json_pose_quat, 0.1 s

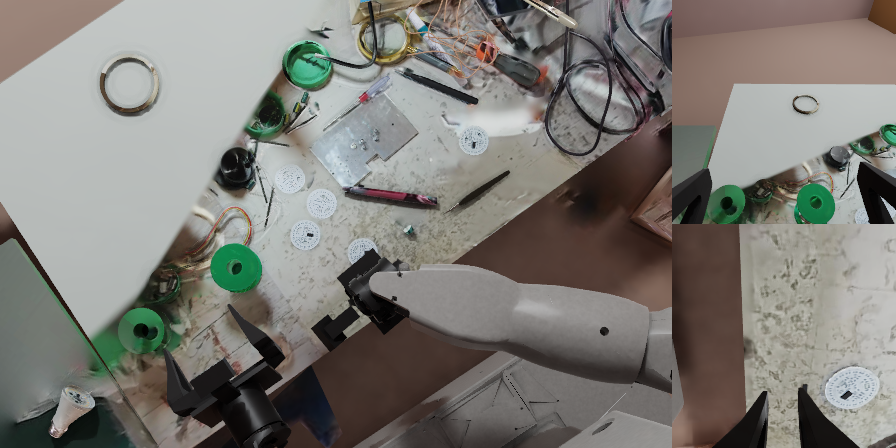R 379 34 48, 0 0 -100, 99 11 0, 19. L 449 248 316, 94 1 -35, 2 -100 3, 90. Camera 375 115 1485, 8 -6 -99, -55 -84 1
{"right": {"position": [0.379, 0.034, 0.048], "rotation": [0.002, 0.667, 0.745, 0.000], "gripper": 0.019}, "left": {"position": [0.449, 0.248, 0.316], "rotation": [0.006, 0.820, 0.016, 0.571], "gripper": 0.090}}

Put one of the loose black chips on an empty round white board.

{"right": {"position": [0.389, 0.020, 0.039], "rotation": [0.000, 0.659, 0.753, -0.004], "gripper": 0.020}, "left": {"position": [0.449, 0.248, 0.317], "gripper": 0.089}}
